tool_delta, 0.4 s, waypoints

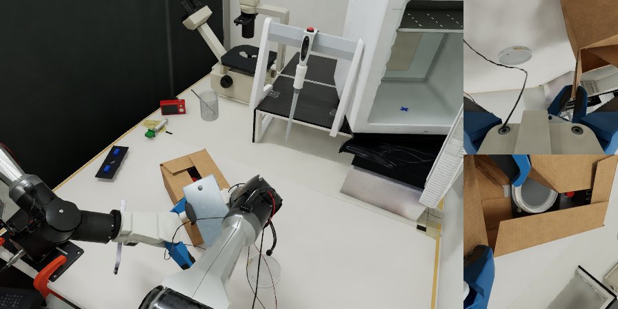R -1 690 534, -19 82 54, -40 -56 73, 2. L -76 676 447, 78 57 24, -13 -23 96, 0. Camera 820, 0 69 72, 100 1 0

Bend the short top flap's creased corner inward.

R500501500500500500498 L505525521498500503500
